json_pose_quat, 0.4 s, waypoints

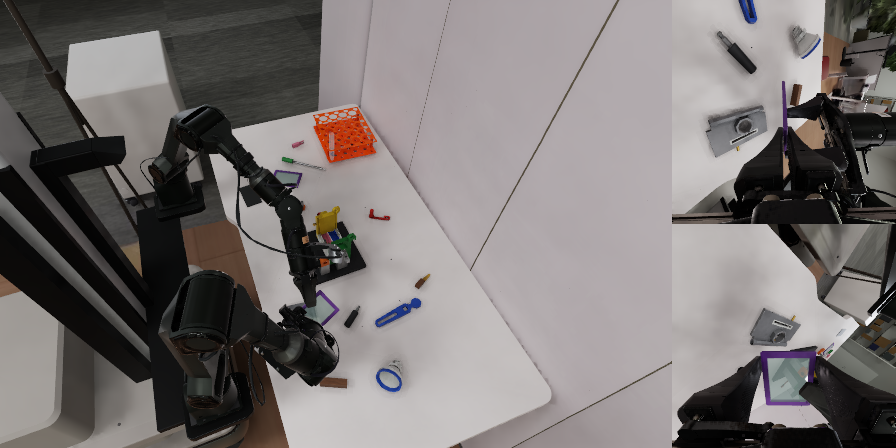R 214 -226 85, 10 68 -73, -46 68 57, 68. L 241 -187 111, -4 -72 -69, -11 -68 72, 4. Camera 134 -627 959, 22 58 -78, 93 -36 0
{"right": {"position": [0.214, -0.226, 0.085], "rotation": [0.131, -0.206, 0.907, 0.344], "gripper": 0.068}, "left": {"position": [0.241, -0.187, 0.111], "rotation": [0.394, 0.917, -0.059, 0.003], "gripper": 0.004}}

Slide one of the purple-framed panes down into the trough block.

{"right": {"gripper": 0.081}, "left": {"gripper": 0.000}}
